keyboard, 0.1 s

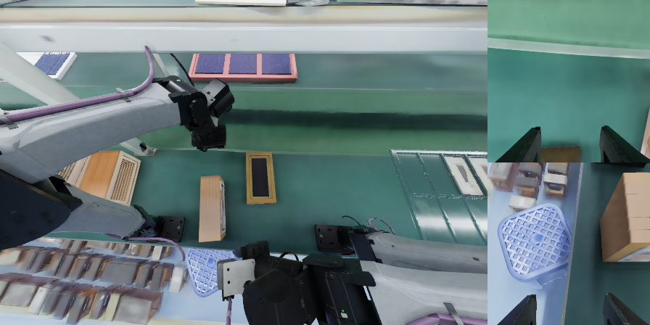R -25 432 -120, -65 76 -5, -8 0 100, 40. L -114 441 234, 0 99 13, 100 0 3, 35. Camera 568, -2 94 35, 100 2 0

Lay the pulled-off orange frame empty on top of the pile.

R> x1 L> d1
